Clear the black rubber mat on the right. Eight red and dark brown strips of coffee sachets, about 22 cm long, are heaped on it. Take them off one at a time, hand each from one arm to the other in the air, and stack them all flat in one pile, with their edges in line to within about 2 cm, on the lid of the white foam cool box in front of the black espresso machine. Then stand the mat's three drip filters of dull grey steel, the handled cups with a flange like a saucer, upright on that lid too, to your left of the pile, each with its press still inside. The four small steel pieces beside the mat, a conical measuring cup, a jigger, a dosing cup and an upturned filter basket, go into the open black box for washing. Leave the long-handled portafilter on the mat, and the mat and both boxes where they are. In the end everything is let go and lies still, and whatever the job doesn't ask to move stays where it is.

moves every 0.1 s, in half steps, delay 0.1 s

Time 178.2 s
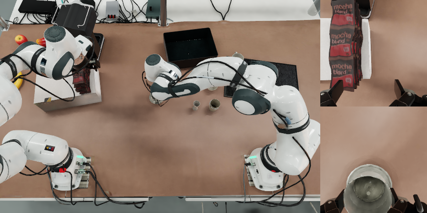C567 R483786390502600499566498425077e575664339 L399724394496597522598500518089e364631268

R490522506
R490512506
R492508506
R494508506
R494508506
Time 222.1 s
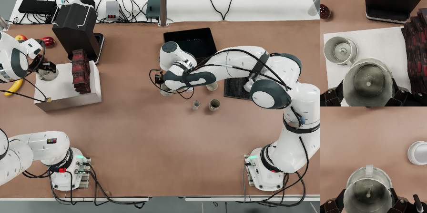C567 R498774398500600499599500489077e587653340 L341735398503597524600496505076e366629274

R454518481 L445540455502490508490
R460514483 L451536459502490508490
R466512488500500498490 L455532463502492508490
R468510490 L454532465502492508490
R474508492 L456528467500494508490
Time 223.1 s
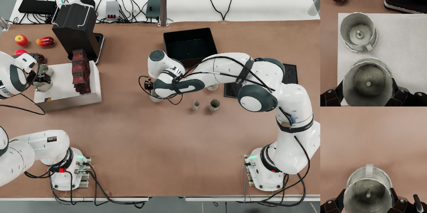C567 R484780392498600499599502487077e579660340 L330747389500597526599496515076e366629273

R492502496502500496490 L466522482498496508490
R494502496 L466522482498496508490
L470518484498498506490
L474514488498500506490
R504498502 L478510490498500506490
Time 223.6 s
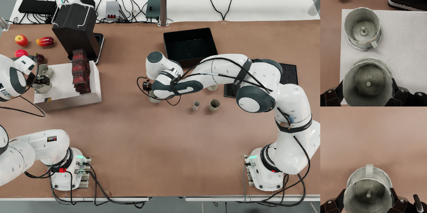C567 R482781391498600499599502486077e578661340 L328749387499597526598496517076e367629274

R504498502 L480508492498500508490
R504498500 L482508492498500508490
L482508492498500508490
L484508492498498506490
L488506494
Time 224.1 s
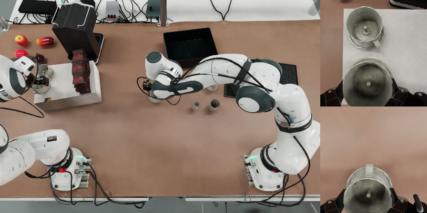C567 R483780391500600501599500486077e578662340 L327749387498597525599498516076e366629274

L494504496
hold
hold
L504498502
hold
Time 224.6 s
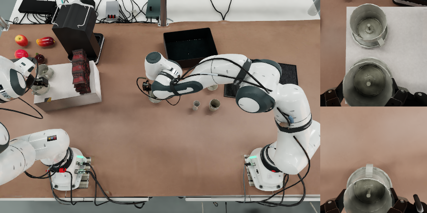C567 R482780391500600500599500487077e578662340 L326750386496597525599500517076e367629275

hold
hold
hold
hold
hold
hold
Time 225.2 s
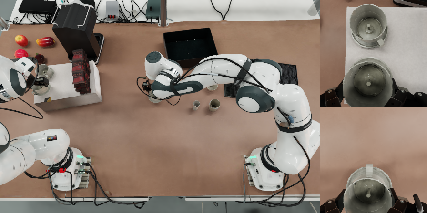C567 R482780391500600500599500486077e578662340 L326750386496597525598500517076e367629275

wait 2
R500518500 L500514500
R500538502 L500530500
R500546502 L500540500
R498548506 L500544498
R494542508 L500542498
R492534510 L500538500
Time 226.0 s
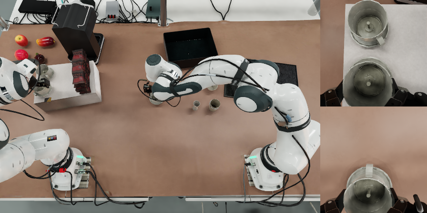C567 R484786390502600499599498487077e577664341 L326754386495597525598500518076e366628278

R492520510 L500526502
R492510510 L502518502
R494506510 L504510502
R494506508 L504506502
R496506508 L504504502
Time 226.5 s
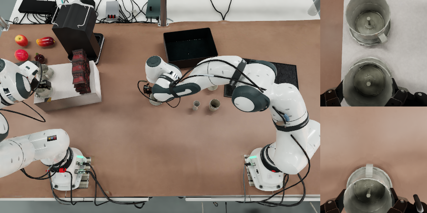C567 R483789391501600499599499487077e576666342 L325758386495597524598501518076e365628282

R500504506 L504504502
R502506504500500500514 L504504502500502498514
R502506502500500498513 L504504502500502498514
R502506498500500498513 L504504502500502498514
R502504498500500498510 L502502500500502498509
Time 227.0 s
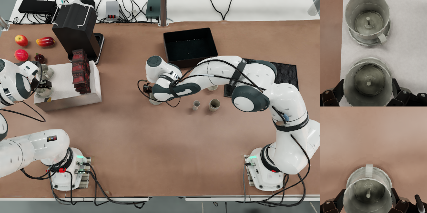C567 R483789392500600500599500486085e576666342 L326758386496597525598500518086e365628281

R498490498 L500480498
R496476498 L500456498
R496458498 L502428500
R502448498 L506402498
R506436494 L522390506500506500500
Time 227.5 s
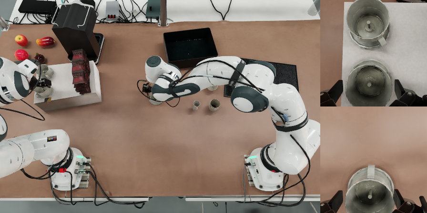C567 R481789392499600501599501487089e576666342 L325755387496597524598499518090e365628280

R512428490 L538388515500508500500
R516422486 L556402525500510500500
R518420484 L566416533500512500500
R528426484 L573428539498512498500
R536432483494498498500 L575434541498510498500
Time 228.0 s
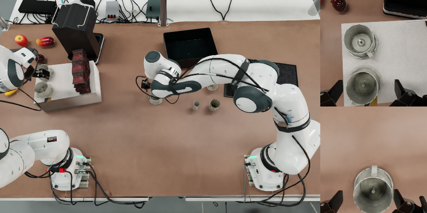C567 R481780394499600502599501486089e577663341 L331739393497597526600500510090e367630272

R552446485494496498500 L575436541498510498500
R566460485494494498500 L575438541496510498500
R576470485494492498500 L579444539496510498500
R580476485494490498500 L583452537496510498500
R578478485494490500500 L588464533494510498500
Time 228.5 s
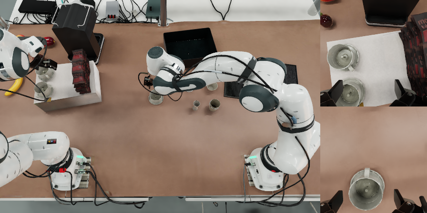C567 R486774396501600503599499487089e581658340 L345729402500596527600500499090e366630272

R576480485496488502500 L592474529494510498500
R574480485496488502500 L596484523494510498500
R574480485496488502500 L598490519494510498500
R574480485496490502500 L600494515494508498500
R574480485496490502500 L600494513494508498500
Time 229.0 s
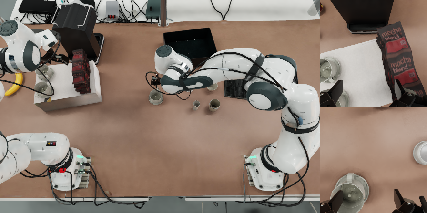C567 R496774398502600504600499491089e586654339 L362725407503596527599500488090e366629275

R574480485496490502500 L600494513494508498500
R574480485496488502500 L600494515494510498500
R574478485496488504500 L600496515494510498500
R574478485496490504500 L600496515494510500500
R574478485496490504500 L600500513494508500500
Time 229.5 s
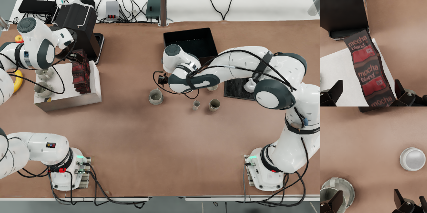C567 R506775400502600504600498495089e591649338 L380725410506596526598500478090e366628279

R574480483496490504500 L602504511496508500500
R572480481496490504500 L602512505496510498500
R570480481496490504500 L600518503496510498500
R570480481496490504500 L598524497496510498500
R570480483496490504500 L596528495498508498500
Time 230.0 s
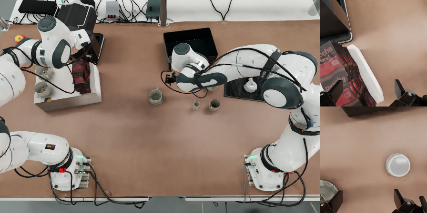C567 R516774402502600505600498499089e596646337 L398728411508597524595500469090e367627284

R570480483496492504500 L594534491498508498500
R572480483496492504500 L592538487498508498500
R572480483496492504500 L590540483498510498500
R572480483496490504500 L588542479498510498500
R572480483496490504500 L588544477498510498500
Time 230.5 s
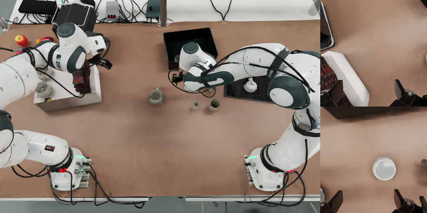C567 R526774404502600505600498503089e600643336 L414735409510597523591500459090e369627290

R570480483498492504500 L586546475498508498500
R570480485498492504500 L586546475498508498500
R570482485498492504500 L586548475498508498500
R572482485498492504500 L584546475498510500500
R572482485498492504500 L584546477498510500500
